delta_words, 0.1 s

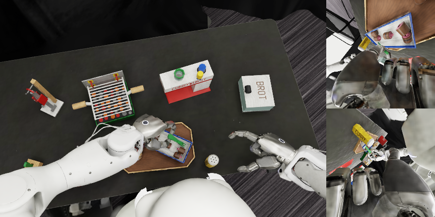R 237 933 140, -85 49 -18, 20 -2 -98, 91, tips -56 -50 201, -54 -157 200, -17 -80 100, 3 -81 94, 21 -87 83. L 26 1002 208, 48 87 -12, 28 -2 96, 13, tips -31 92 193, -32 115 196, -12 79 100, 8 81 93, 26 87 83. Camera 1070, 0 95 30, 100 0 0

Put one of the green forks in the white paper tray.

R right 0 tipaway 0 open 2i500500500r500500500 L right 2 down 13 tipaway 0 close 13t500500500i500499500m500500500l500500500
